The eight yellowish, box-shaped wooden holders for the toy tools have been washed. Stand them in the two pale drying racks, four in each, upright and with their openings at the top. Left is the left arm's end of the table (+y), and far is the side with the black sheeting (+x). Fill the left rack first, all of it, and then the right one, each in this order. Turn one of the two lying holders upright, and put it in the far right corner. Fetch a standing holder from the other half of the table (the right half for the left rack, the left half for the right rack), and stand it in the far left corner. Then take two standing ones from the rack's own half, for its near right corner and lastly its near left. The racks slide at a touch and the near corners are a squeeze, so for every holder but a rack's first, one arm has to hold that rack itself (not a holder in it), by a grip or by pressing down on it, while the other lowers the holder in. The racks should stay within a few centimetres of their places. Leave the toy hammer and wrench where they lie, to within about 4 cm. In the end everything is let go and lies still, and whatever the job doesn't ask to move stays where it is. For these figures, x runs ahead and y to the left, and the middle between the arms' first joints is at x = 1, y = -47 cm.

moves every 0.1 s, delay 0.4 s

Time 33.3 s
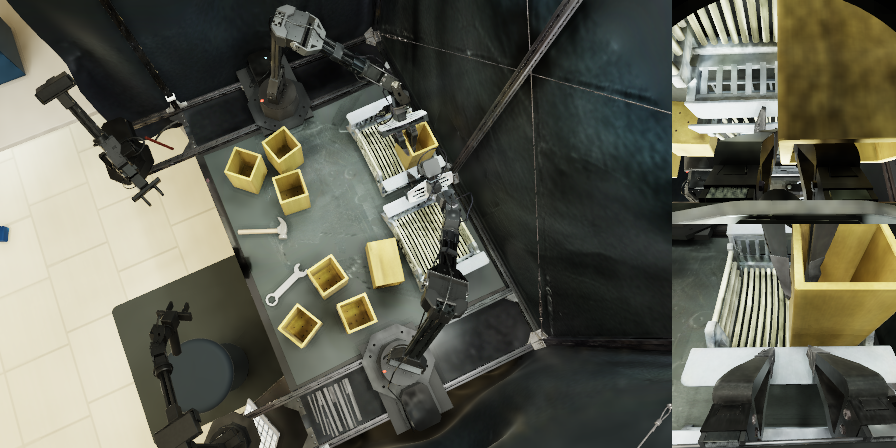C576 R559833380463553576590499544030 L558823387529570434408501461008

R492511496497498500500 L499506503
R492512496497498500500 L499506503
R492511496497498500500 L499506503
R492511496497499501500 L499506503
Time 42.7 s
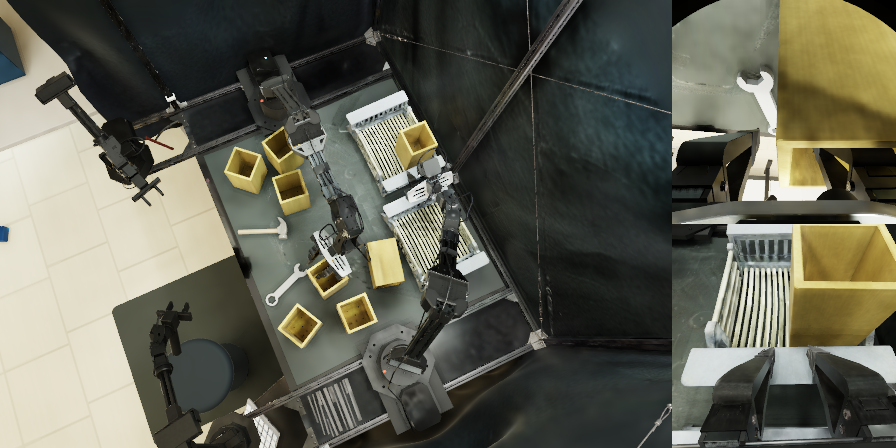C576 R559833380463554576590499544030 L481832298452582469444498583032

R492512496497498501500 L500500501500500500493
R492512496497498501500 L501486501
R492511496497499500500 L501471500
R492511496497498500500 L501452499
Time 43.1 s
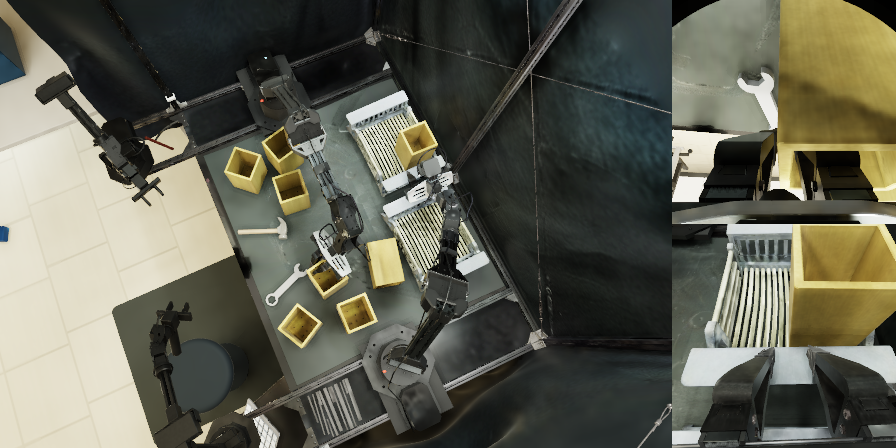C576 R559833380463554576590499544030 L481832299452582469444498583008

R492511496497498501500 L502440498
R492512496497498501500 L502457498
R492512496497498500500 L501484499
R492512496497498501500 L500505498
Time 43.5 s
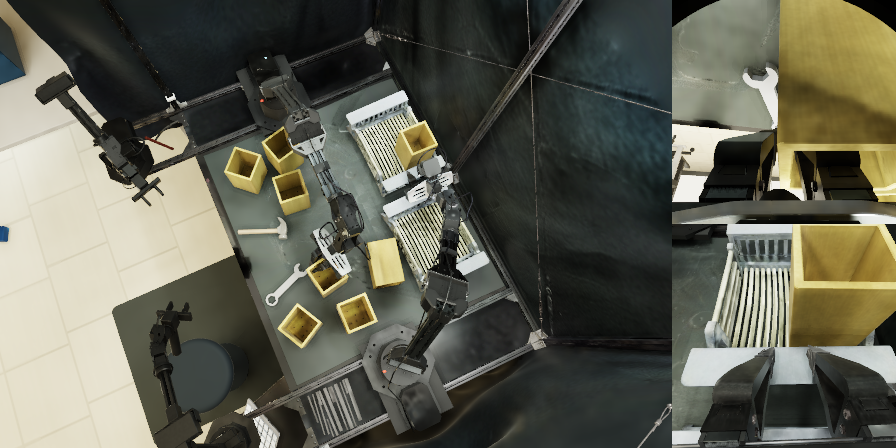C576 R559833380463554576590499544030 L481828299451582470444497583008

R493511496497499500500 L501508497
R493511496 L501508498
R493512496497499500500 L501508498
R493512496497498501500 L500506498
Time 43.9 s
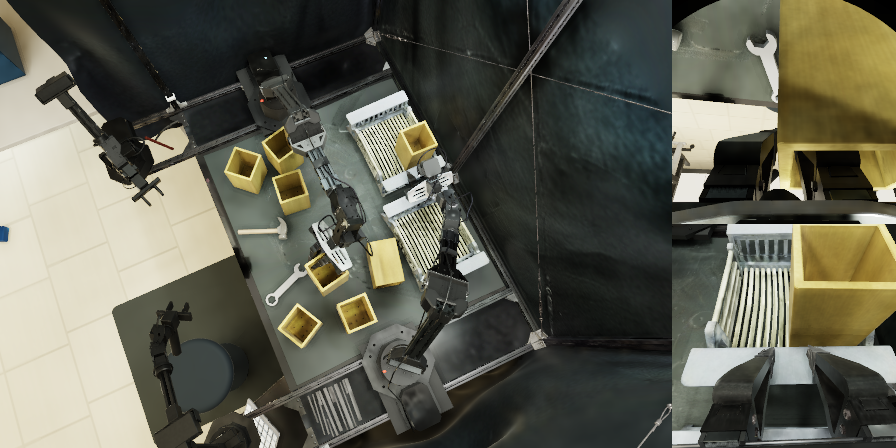C576 R559833380463554576590499544030 L481813300452582469444500583008

R492511496497498501500 L500505499
R492511496497499501500 L500503499
R492511496497499500500
R492512496497498500500
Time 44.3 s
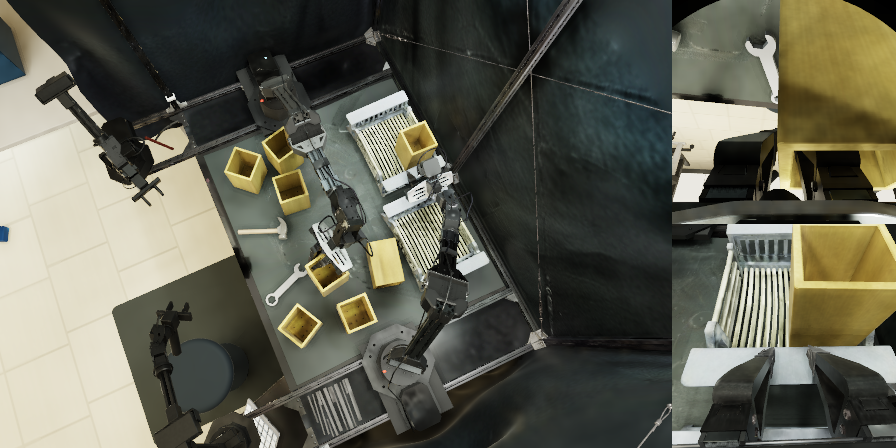C576 R559833380463554576590499544030 L481814299452582469444499583008

R493510497
R493510497
R493511496
R493511496
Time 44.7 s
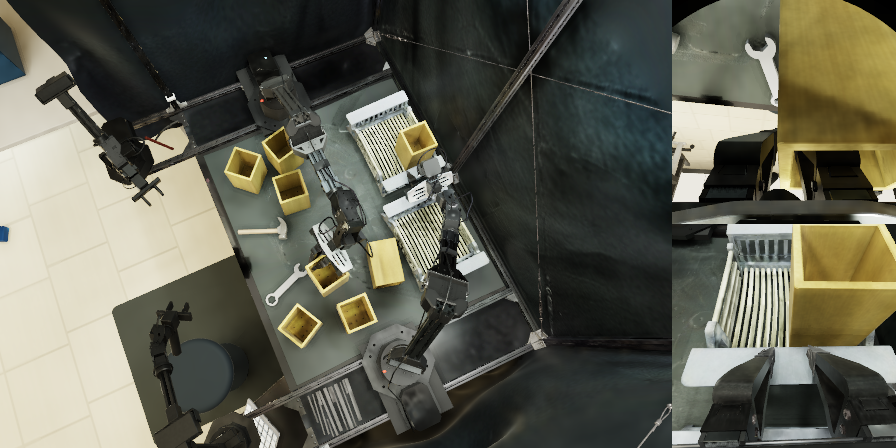C576 R559833380463554576590499544030 L481815299452582469444499583008

R493511496
R493511496
R493510497
R493510497
R493511496
R493511496 L502497509500497501493
R493511496 L504494518501494501493
R493510497 L507485529500490500493
R493510497 L508478536499489499493
R493511496 L508479540499488499493
R493511496497499501500 L506482541499489499493
R493511496 L507485541499489499493
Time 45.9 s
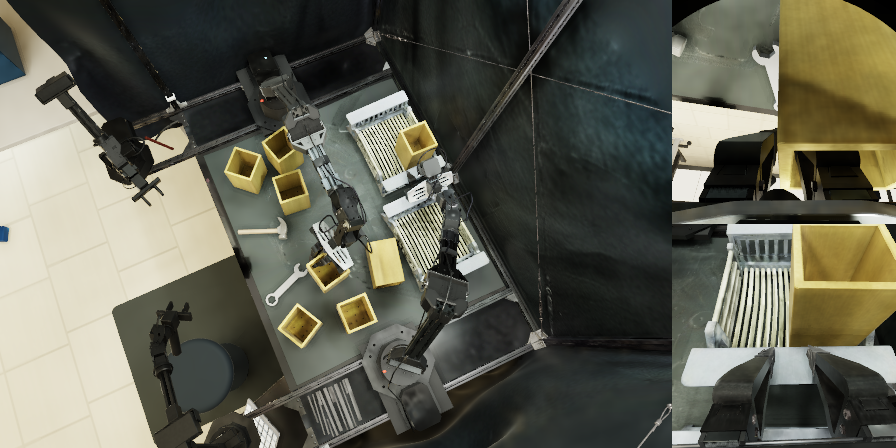C576 R559833380463554576590499544030 L482816304452582468439495579008

R493510497 L507487541499489500493
R493510497 L508489541499488500493
R493510497 L508489542500488500493
R493510497 L508490541500488499493
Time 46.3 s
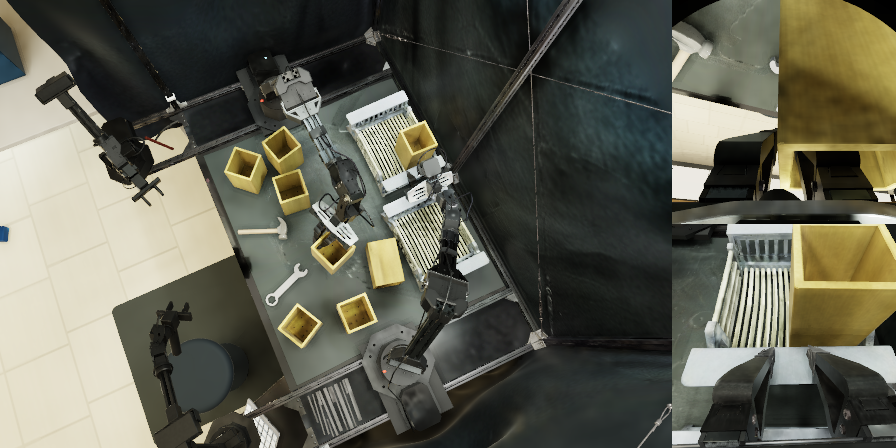C576 R559833380463554576590499544030 L485812315457582463429495571008

R493511496 L508492541500489499493
R493511496 L509494541500489499493
R492510497 L510494541500488499493
R493510497 L511495541500488500493
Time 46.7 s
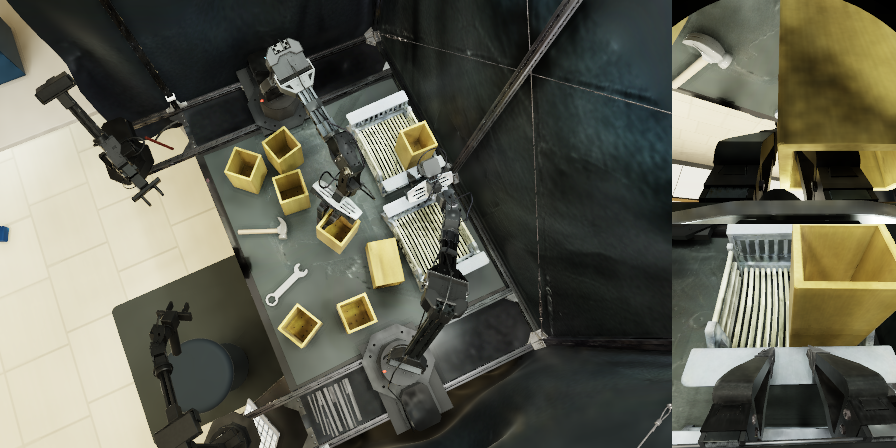C576 R559833380463554576590499544030 L489808328463582457420495560008

R493510497 L511496541500488500493
R493510497 L511498541501488500493
R493511496 L510498541501488500493
R493511496 L510499541501489500493
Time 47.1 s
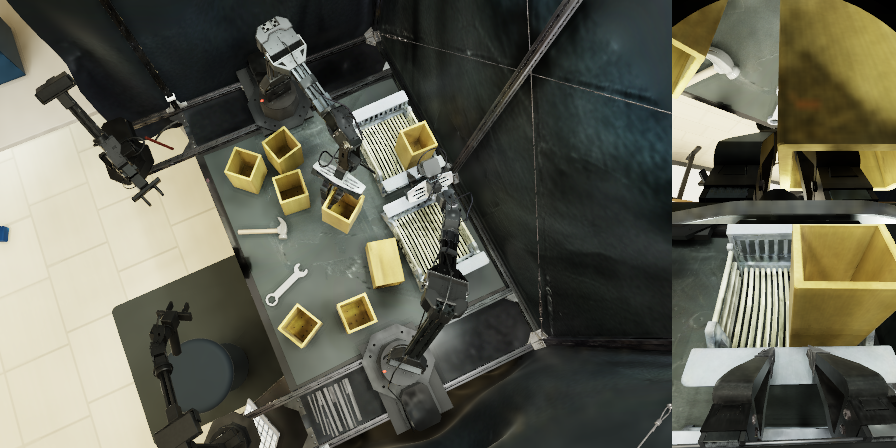C576 R559833380463554576590499544030 L492805342470582451412496548008

R493511496 L511500541501488500493
R493510497 L511500541501488501493
R493510497 L511501540502488501493
R493510497 L511502541502488501493
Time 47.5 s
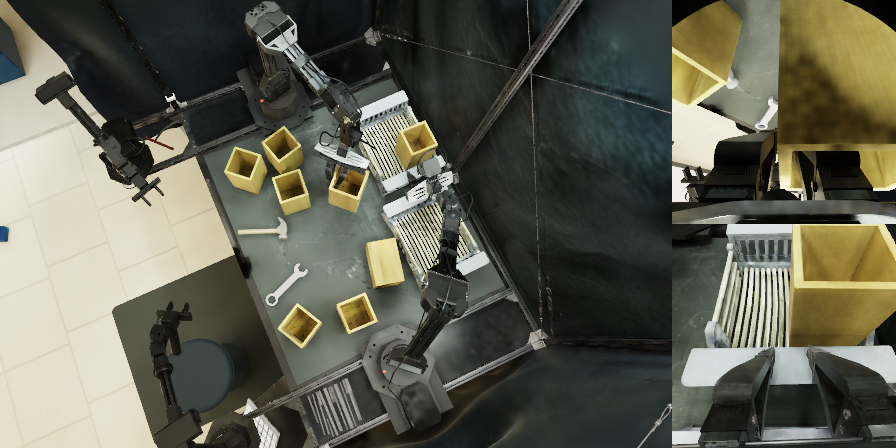C576 R559833380463554576590499544030 L497803355478582447406497535008

R493511496 L510502540502488501493
R493511496 L510503540502488502493
R493510497 L510504540502488502493
R492510497 L511504540502488502493
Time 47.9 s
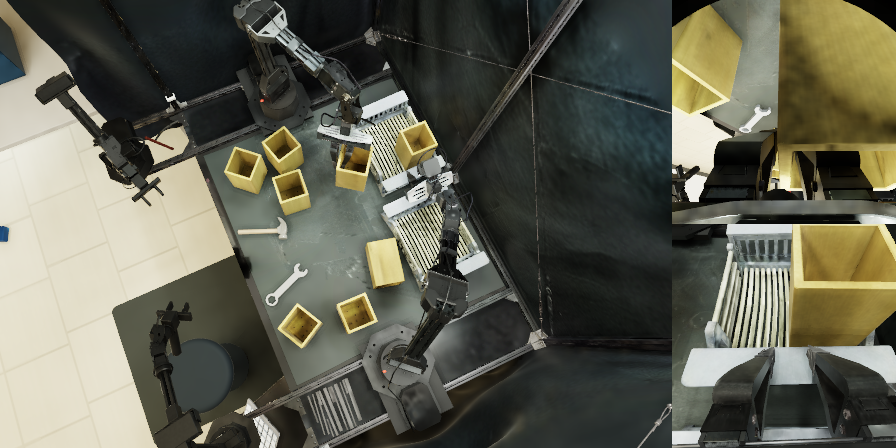C576 R559833380463554576590499544030 L502800368486582444402498521008

R493510497 L511505540502488502493
R493510497 L512505540503488503493
R493511496 L513506539503488503493
R493511496 L515506537502489502493
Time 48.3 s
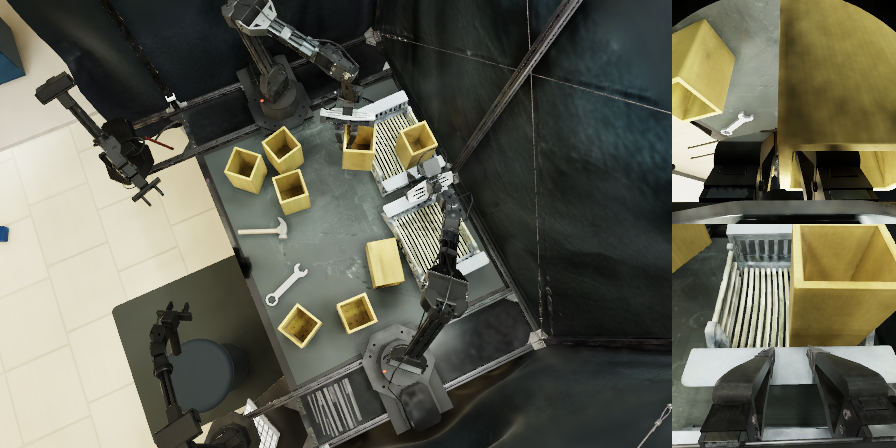C576 R559833380463554576590499544030 L506799382495582443400498506008

R493510497 L517506536502489502493
R493511497 L521508534502488502493
R493510497 L524508531502488502493
R493510497 L530510525501490502493
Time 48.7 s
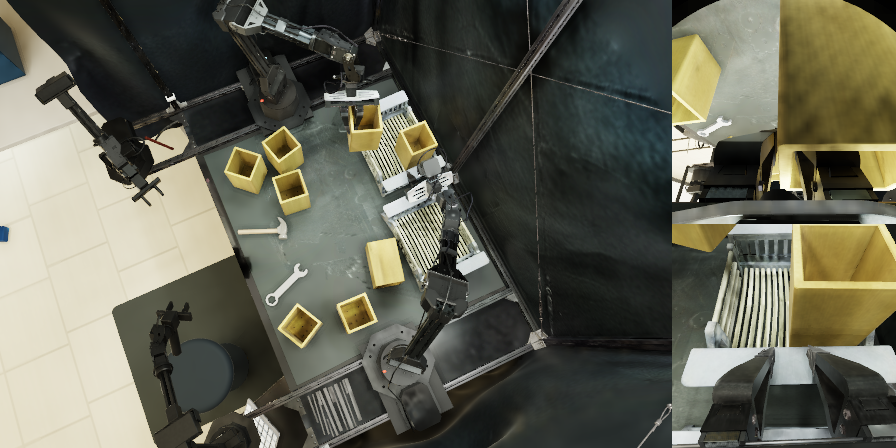C576 R559833380463554576590499544030 L512798395503583444400497491008

R493510497 L536511520500491501493
R493511496 L539513514500491500493
R493511496 L536513509499493500493
R492510497 L527512505499495501493
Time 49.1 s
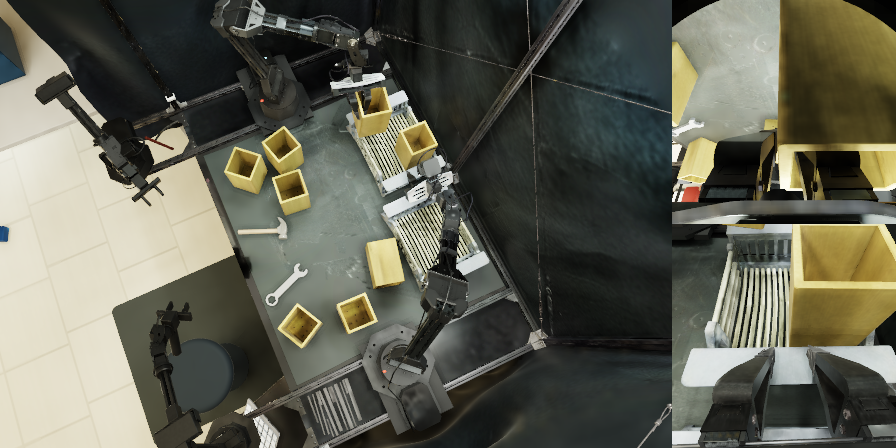C576 R559833380463554576590499544030 L519798406511583446403497476008

R493510497 L523511504499496501493
R493510497 L521511503500497501493
R493510497 L519510502500497501493
R493510497 L516510502
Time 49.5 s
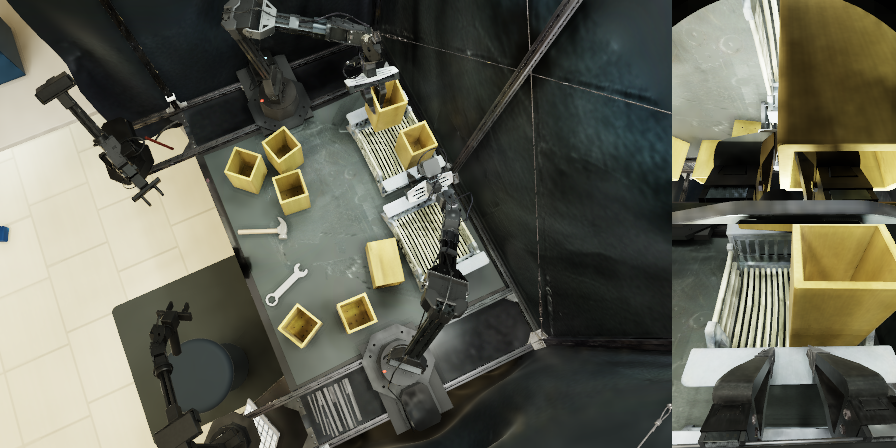C576 R559833380463554576590499544030 L531800411517583446406498466008

R493510497 L511509502
R493510497 L509508502500498501493
R493510497 L510508502
R493510497 L511508501
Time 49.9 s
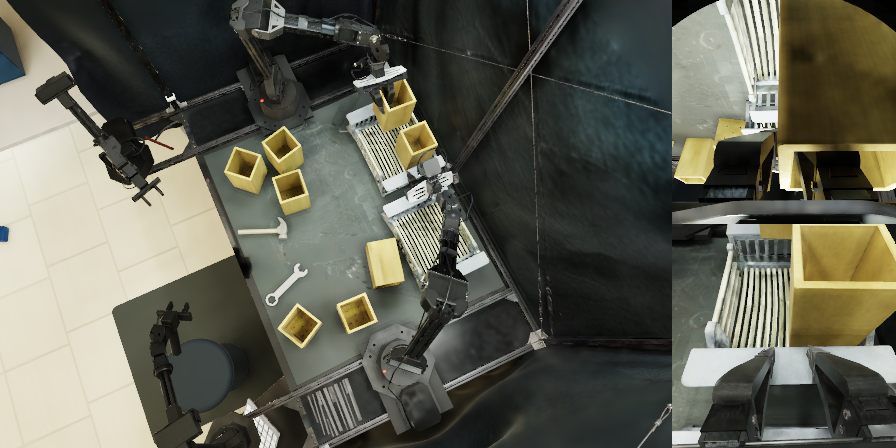C576 R559833380463554576590499544030 L537802412520582447407498463008

R493511496 L511508502500498501493
R493511496 L510508502
R493510497 L507508502
R493510497 L505507501
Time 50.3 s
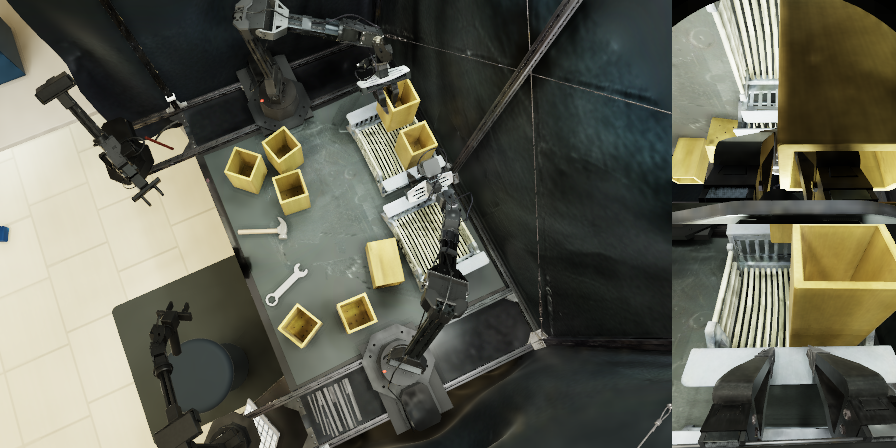C576 R559833380463554576590499544030 L540802412521582447408498461008

R493510497 L503506501
R493510497 L502506501
R493510497 L502506501
R493511496 L502506501
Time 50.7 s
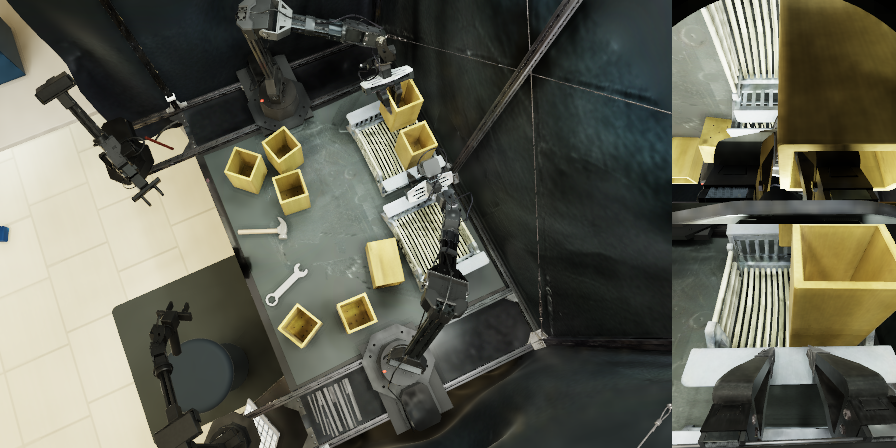C576 R559833380463554576590499544030 L543803412522582447408499460008

R493510497 L502505500
R493510497 L501503500
R493510497
R493511496
R493511496
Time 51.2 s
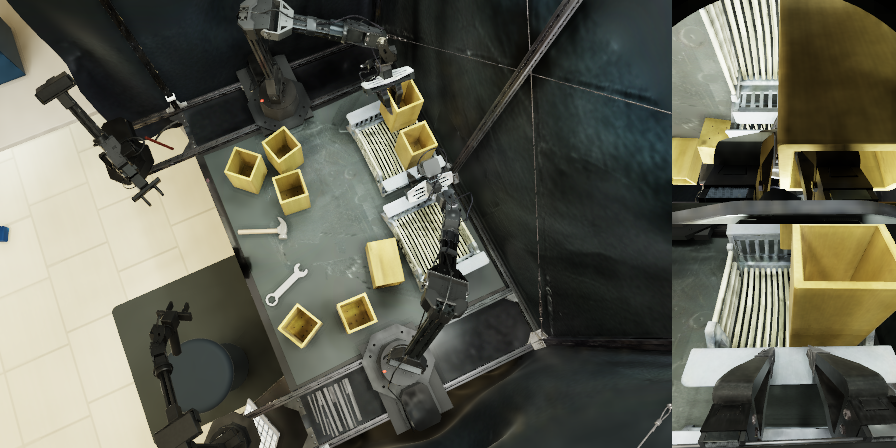C576 R559833380463554576590499544030 L543804412521582447409498460008

R493510497
R493510497
R493510497
R493510497 L502508496
R493511497 L505516493500500499493
R493511496 L505527492
R493511496 L501535492
R493510497 L498527495
R493510497 L497525498
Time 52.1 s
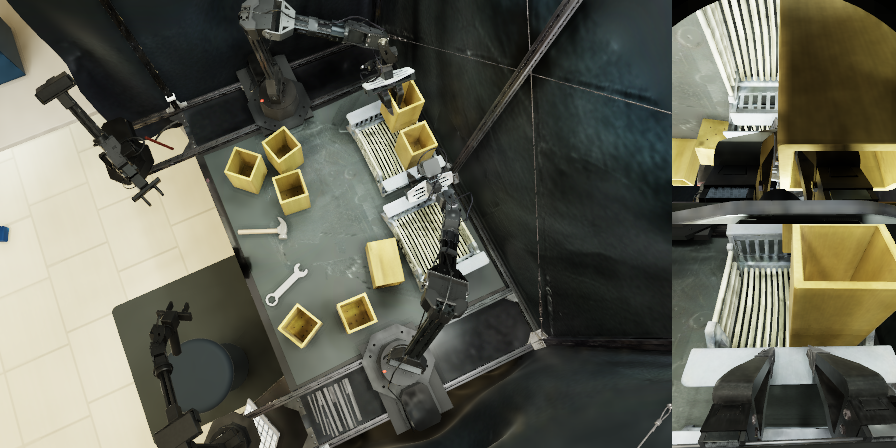C576 R559833380463554576590499544030 L545805412522582447409498459008

R493510497 L496525499
R493511496 L496523499
R493511496 L497521500
R493510497 L497519500
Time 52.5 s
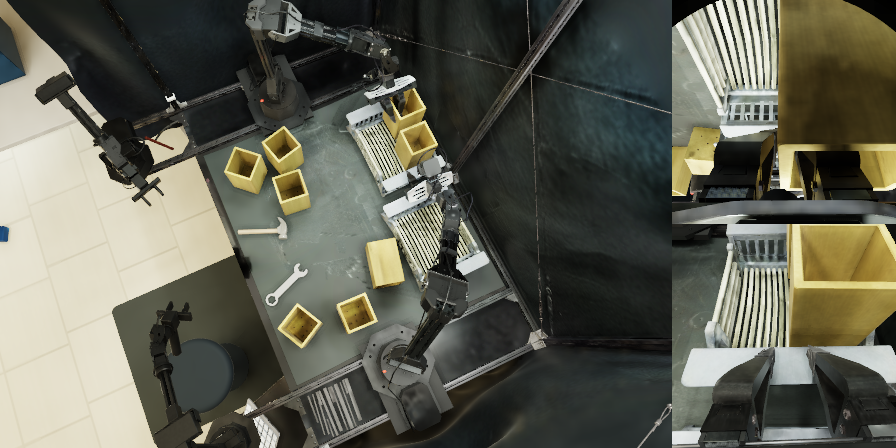C576 R559833380463554576590499544030 L547814411523582448409499458008

R493510497 L497517500
R493510497 L497513501
R493510497 L498511501
R493511496 L498511501
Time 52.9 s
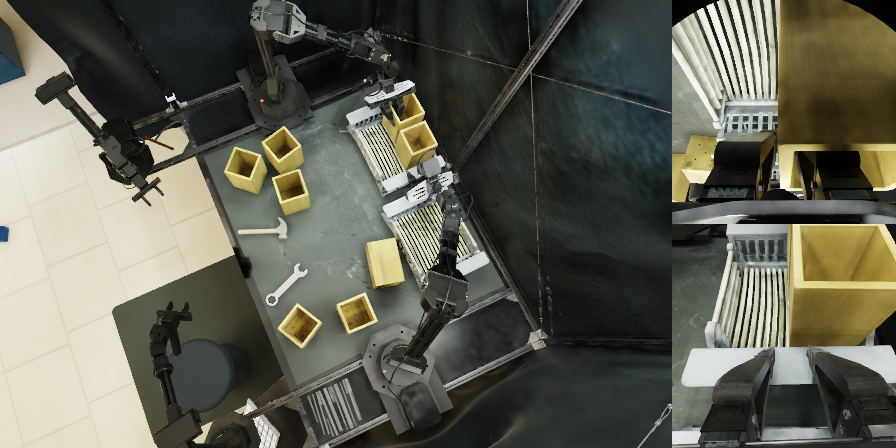C576 R559833380463554576590499544030 L547820410523582447409499459008

R493511496 L498511503
R493510497 L498510503
R492511497498498500500 L498509503
R493511496 L498508504
